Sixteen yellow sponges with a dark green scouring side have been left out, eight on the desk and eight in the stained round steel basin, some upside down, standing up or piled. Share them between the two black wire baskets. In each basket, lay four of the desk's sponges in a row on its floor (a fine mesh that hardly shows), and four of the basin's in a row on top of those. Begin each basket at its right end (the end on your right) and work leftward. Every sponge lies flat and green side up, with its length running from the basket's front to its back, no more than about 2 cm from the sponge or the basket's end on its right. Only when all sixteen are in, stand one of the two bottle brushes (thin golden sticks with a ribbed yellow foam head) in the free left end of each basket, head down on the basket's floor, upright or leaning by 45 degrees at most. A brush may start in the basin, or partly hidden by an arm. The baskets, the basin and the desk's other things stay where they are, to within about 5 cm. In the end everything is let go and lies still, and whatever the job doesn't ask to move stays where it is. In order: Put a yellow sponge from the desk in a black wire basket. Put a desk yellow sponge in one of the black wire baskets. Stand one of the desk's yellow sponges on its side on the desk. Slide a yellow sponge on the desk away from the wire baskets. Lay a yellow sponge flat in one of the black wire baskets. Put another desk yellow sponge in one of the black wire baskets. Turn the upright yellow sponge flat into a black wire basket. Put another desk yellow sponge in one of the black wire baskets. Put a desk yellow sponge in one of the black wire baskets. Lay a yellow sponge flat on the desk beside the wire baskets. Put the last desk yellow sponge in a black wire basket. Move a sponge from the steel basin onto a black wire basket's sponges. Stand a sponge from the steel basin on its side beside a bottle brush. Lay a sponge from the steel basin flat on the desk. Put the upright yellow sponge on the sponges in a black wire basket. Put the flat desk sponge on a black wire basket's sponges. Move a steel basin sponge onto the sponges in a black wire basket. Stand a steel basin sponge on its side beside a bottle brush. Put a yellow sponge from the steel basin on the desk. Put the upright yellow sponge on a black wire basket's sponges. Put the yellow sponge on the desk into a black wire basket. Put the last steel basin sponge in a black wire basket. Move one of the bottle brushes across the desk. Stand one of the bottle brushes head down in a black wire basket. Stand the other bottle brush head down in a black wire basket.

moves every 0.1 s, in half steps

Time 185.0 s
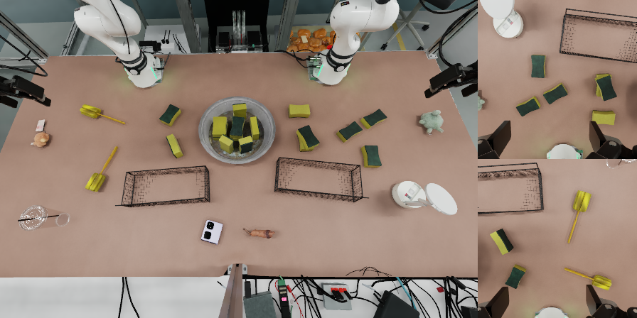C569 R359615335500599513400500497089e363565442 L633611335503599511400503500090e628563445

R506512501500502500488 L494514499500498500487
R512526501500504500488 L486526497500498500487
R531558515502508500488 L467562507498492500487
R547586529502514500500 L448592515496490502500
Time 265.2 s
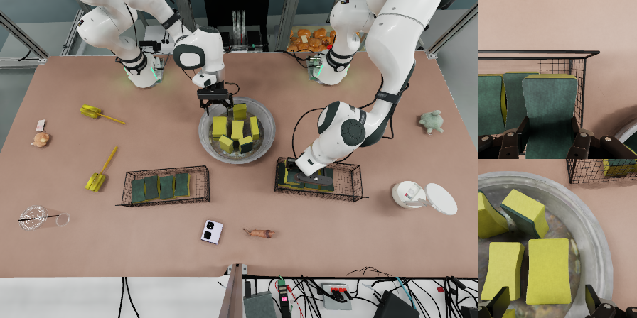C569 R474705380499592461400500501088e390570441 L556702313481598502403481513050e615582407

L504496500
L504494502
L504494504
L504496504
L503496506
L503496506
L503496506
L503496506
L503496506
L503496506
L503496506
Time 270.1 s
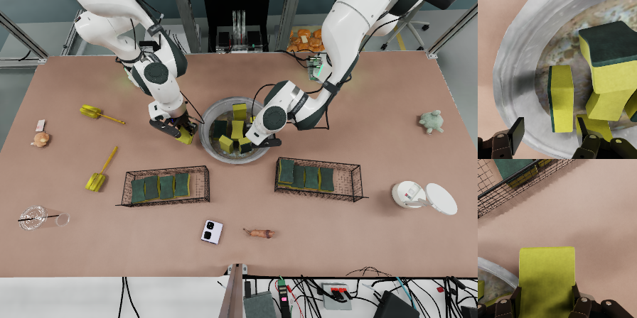C569 R436702358499600501412499548056e379568437 L522707370496589545400500492064e599584411

R325506504548550467490 L469510523514494499500
R324506512546552463490 L479500510510494501500
R321506520543552458490 L482498502508496501500
R320506526541552456490 L484496502506496501500
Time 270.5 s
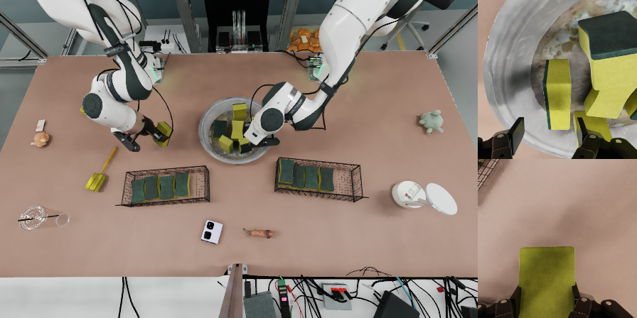C569 R407705358520595523429498570056e372568434 L521708372496588547400500490064e599585410

R320506532535552451490 L486498503506496501500
R322510534533552449490 L486498503506496501500
R319516540530552445490 L486498503506496501500
R315522541526554444490 L488498503506498501500
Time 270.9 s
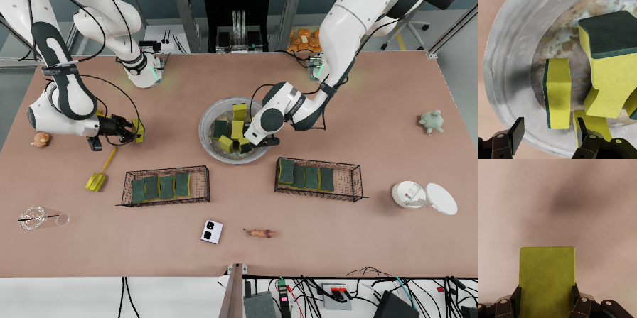C569 R378706365550581529451498587056e362570429 L521708372496588548401501490064e598585410

R313524541522554442490 L488500503
R309524539518552442490 L490502501
R330522535511546447490 L494502499
R348522531509540455490
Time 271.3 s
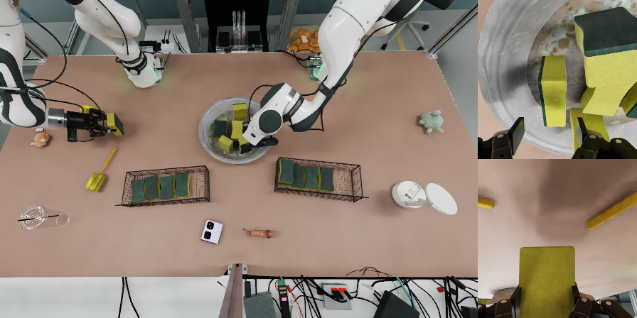C569 R349709374577561519477499597056e349576419 L519708373495587550401501489064e598586409

R393518519503528466490
R429512509500518476490
R466504495497508486490
R489498485497502494490
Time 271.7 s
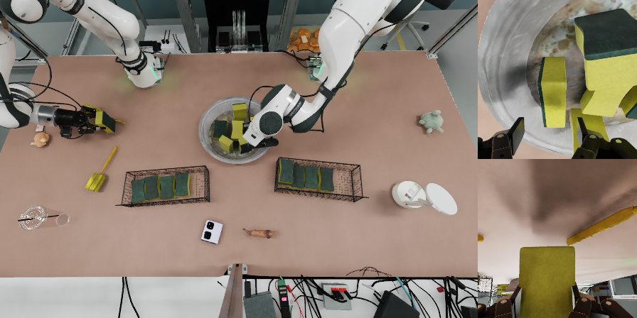C569 R337712378586550512487498599056e339584412 L519708372495586550401500489064e598587408

R500492482
R502490484
R503492486
R503494488
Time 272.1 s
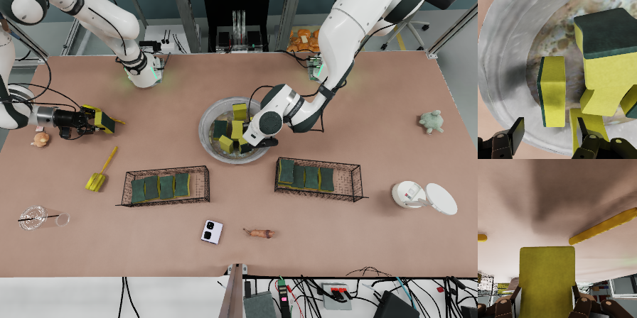C569 R337711377586550512487498599056e339585411 L519708373495586550401500489064e598587408

R503496492
R500496496
hold
hold
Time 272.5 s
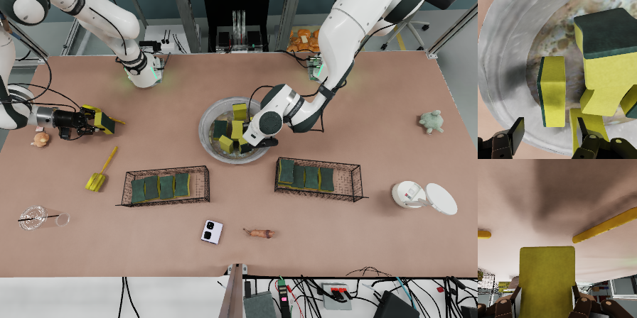C569 R337710376586550511487500599056e340585411 L519708373495586550401500489064e598587408

hold
hold
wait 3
R500518496 L501502494
R499534492 L499506488
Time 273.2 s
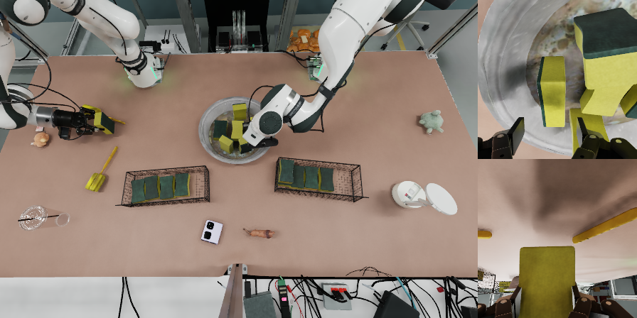C569 R337711376586550511488500599056e340585410 L519708373495586550401500489064e598587408

R497550492 L496522483500498500500
R497564494 L494538477
R497560494 L491558489
R496552496 L488578501
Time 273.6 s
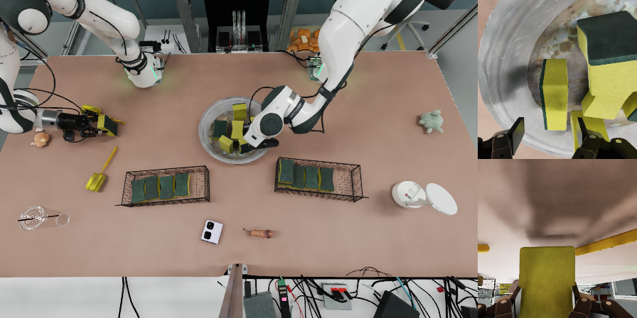C569 R337717376587549511488500599056e339589407 L520710372495586550401501488064e598588408

R496534496 L483584508
R494518495 L484582514
R494510495500500502526 L489566513
R496504496498500502526 L493550509
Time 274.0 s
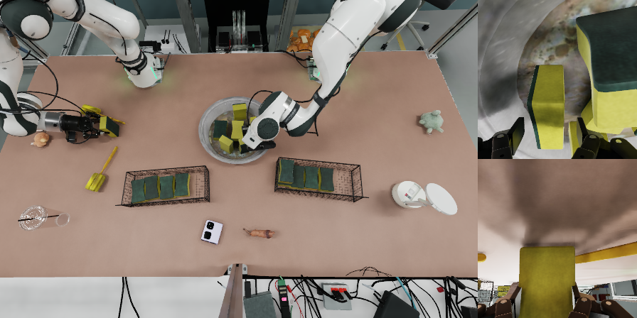C569 R337719376587549512487499599059e338591405 L518718375494586551401501488064e596591405

R496504498500500502526 L498532502496500500460
R498504500500500502520 L500524498496500500460
R498504500500502502507 L502520496496500500460
L502518496496500500460
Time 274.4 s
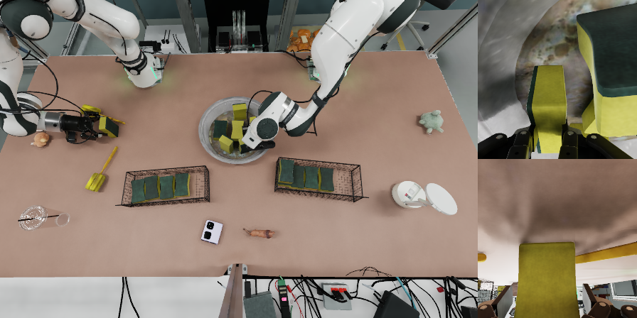C569 R337719376587549512487499599082e338591405 L518719376494586551401501488028e596591405

R494494503 L502518498496500500472
R491484507 L502518498496500500474
R475456506500500502500 L508506501496500502474
R461430504 L512494503496500502474
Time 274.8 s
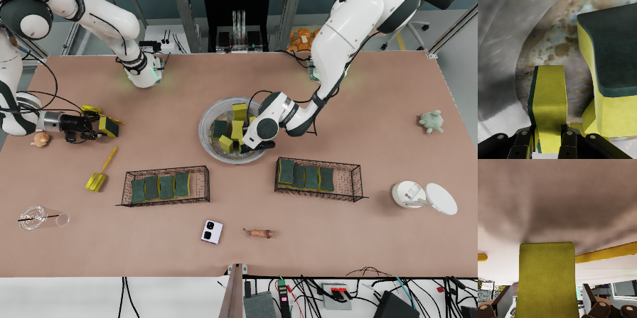C569 R336718376587549511487500599082e338590405 L518720376494586551401501488027e596591405

R455404503500486500500 L512462503
R455388505502472500500 L512432503
R473398509504448500506 L524398498492496499490
R491416511506426501506 L539378496490492499490
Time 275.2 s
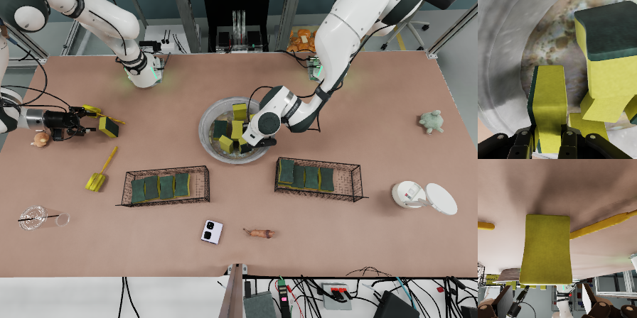C569 R331704376585547523473502596085e339588408 L518711375494587549401500488027e598586409

R509440511506408501506 L578388486480484496490
R521460510506394501500 L613406477470476495490
R523474508506388501500 L652442469463466490490
R517482510508386501500 L675472460455460489490
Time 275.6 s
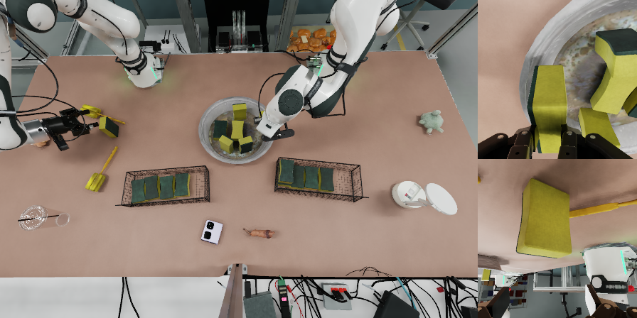C569 R335696378563546562430502571088e345588405 L532696369492593537403500477027e606574422

R511488507508386501500 L687492457449456485490
R507490507508386501500 L694502456448458481490
R504492504508388501500 L694504456446458476490
R504494500508388501500 L690502453448460475490
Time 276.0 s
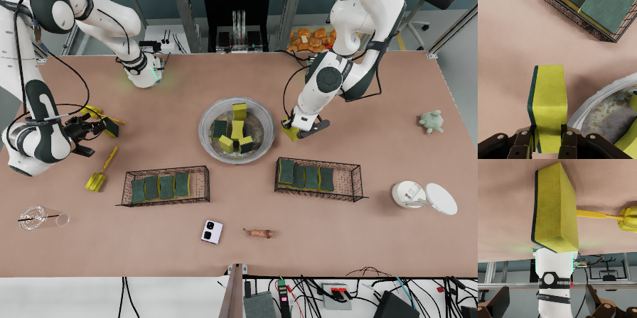C569 R339695379519544588402501521088e357590401 L559697361495599513410501456027e615566438

R505500494508388503500 L686500449449460473490
R505506492506388503500 L684502447451462471490
R507516495504388502500 L682502446453462469490
R508520499502388502500 L680504446455462469490
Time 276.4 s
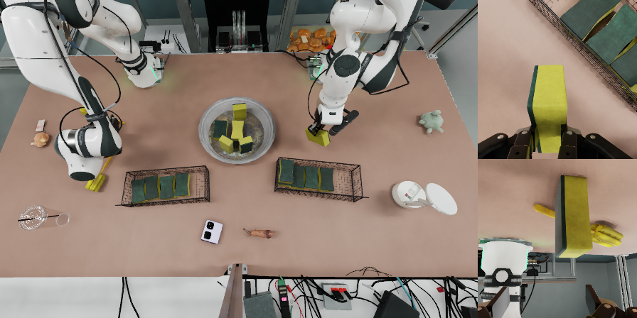C569 R343698377469539587406501466088e369590401 L588698353511599490422503437027e620563446

R510522503500388502500 L678506448457464467490
R510522503500386502500 L676508448457464465490
R512524505498386502500 L672512449461464464490
R514526503498384502500 L668514449463464464490
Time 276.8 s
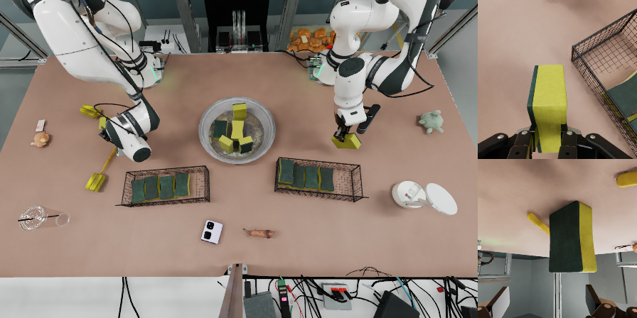C569 R346704377427535558438501421088e380586407 L617699347534591476438502421027e623563446

R516528504498386500500 L666522449468466462490
R520530502498388502500 L666532447470464461490
R520528502494402499500 L667540441474464459490
R520524500492414499500 L668546433476464459490
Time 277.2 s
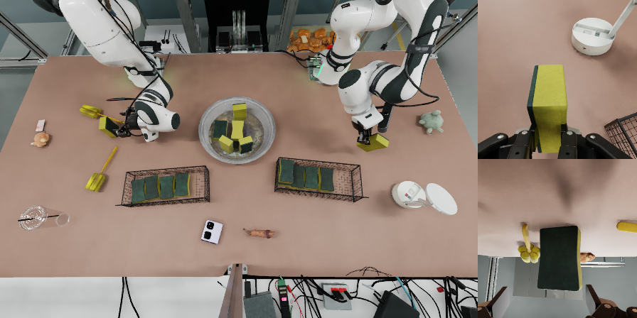C569 R349710378407533514487504401088e386581414 L645701344559576472456501410027e625565439

R514514497492436497500 L664550426480466458490
R511504495492452497500 L664556426482466458490
R509496495492470495500 L644554432486472462490
R509490495490482495500 L625552438489476467490
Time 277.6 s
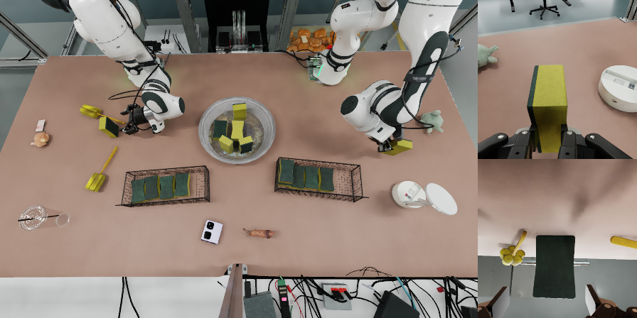C569 R350713379405532495507505400088e388580417 L669705339579559481476501403027e628571422

R509488493491488493500 L588544449493486475490
R509488491491488493500 L561532456494492481490
R509488491491490493500 L530522463495500489490
R509490491490490495500 L511514467495504493490
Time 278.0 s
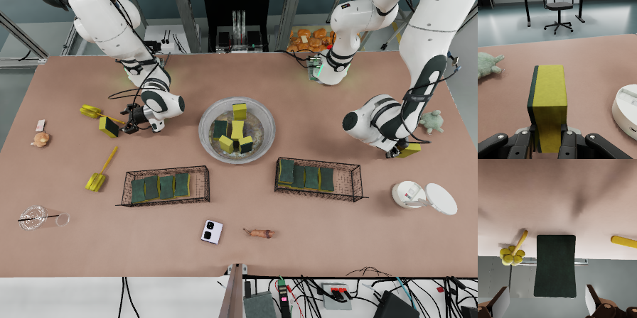C569 R350712379406532494508504400088e387579418 L679709337585552487484501401027e630576413

R509490491490490495500 L503508470496506496490
R509490491492490495500 L501508472496506496490
R507490495492492495500 L501508472498508498490
R504492496494494495500 L499510474498508498490
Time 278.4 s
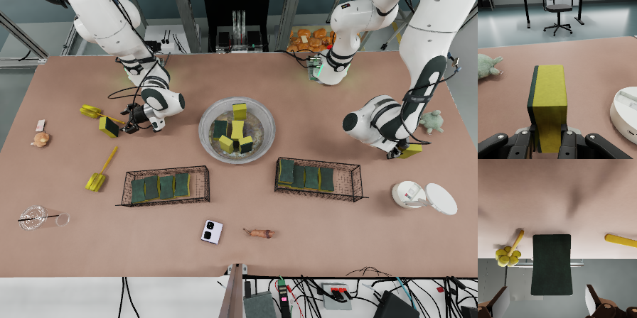C569 R351712378406534490511501401088e387578419 L680708335585551486483501401027e630577412

R500494498 L498512478498506498490
L498514484
L497512490
R500504498 L498506496
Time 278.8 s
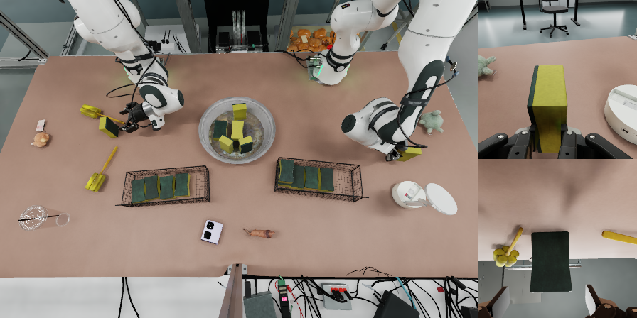C569 R351710378407535488513500401088e386577421 L679710333585550484481500402027e630578410

R500506498
R500506498 L500496500
R500506498 L500494502
R500506498 L500494502
R500506498 L500494504
R500506498 L500496504
R500506498 L500496504
R500506498 L500496504
R500506498 L500496504
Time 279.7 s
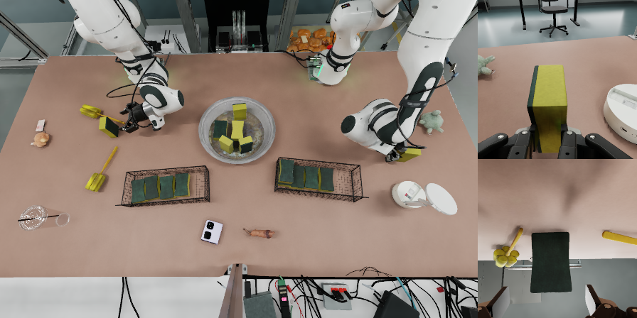C569 R351711378407535488513500401088e386577421 L679711333585550484481500402027e630579410

R500504498 L500496504
L500496504
L500496504
L500496504
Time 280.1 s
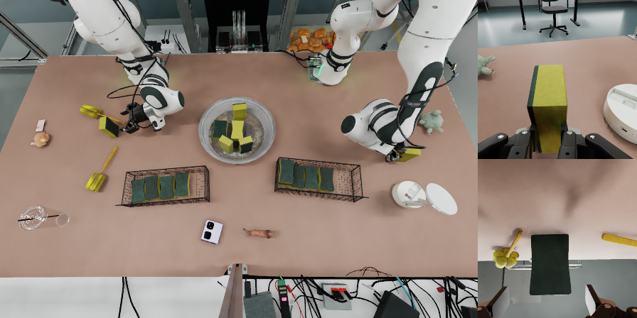C569 R352712378407535488513500401088e386577420 L679711333585550484481500402027e630579410

L500496504
L500496504
L500496504
L500498504
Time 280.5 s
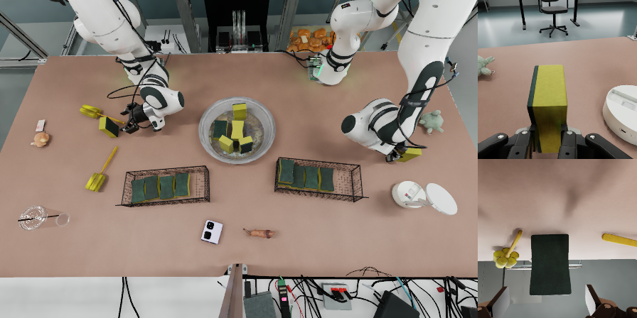C569 R351712378407535488512500401088e386577420 L679710332585550483481500402027e630578410

L500500504
L500500504
hold
hold
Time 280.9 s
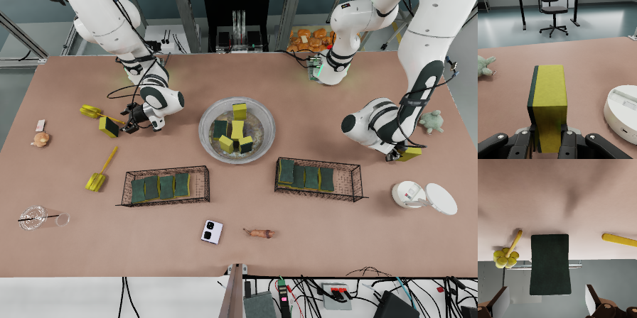C569 R351712378407535488512500401088e386577420 L679710333585550483481500402027e630578410

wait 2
R484504496 L496518496
R469510493 L495536491
R441520488 L491556493502502500490
R419532488 L486574495
R416538493 L489574493
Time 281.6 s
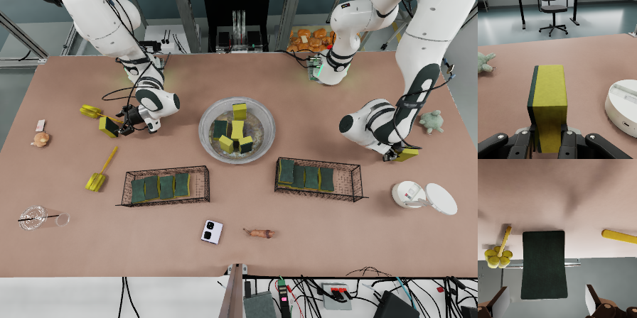C569 R344712375407533487513499401088e384578418 L678714334585550483480501402027e630579409

R422540500 L493568489
R445532504 L497548486
R465526504 L502532482
R483516506502498498460 L502522480498502500522
